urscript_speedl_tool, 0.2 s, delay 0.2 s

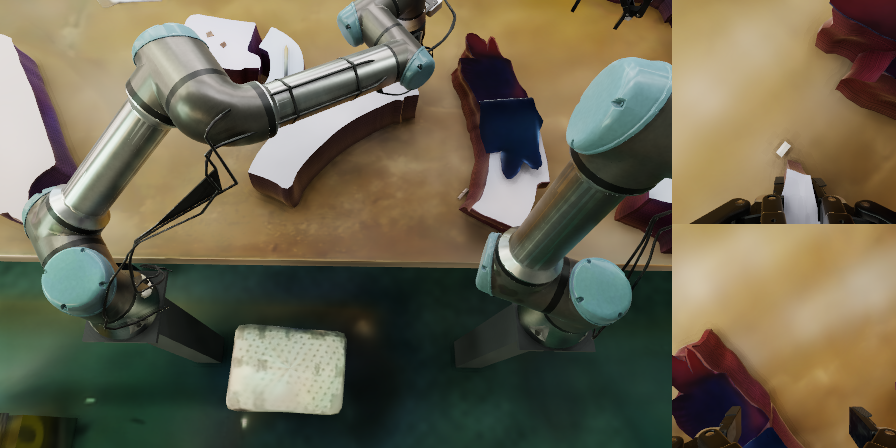R 536 787 779, 0 100 0, 85 0 -52, 88. L 177 987 835, 15 98 13, 64 0 -76, 25. Camera 1075, -1 93 37, 100 1 0

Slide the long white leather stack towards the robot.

speedl(in_tool([0.000, 0.000, 0.000, 0.00, 0.00, 0.00]), a=5) # right
rq_move(0) # right
speedl(in_tool([0.001, 0.001, 0.000, -0.02, -0.01, -0.01]), a=5) # left
rq_move(255) # left
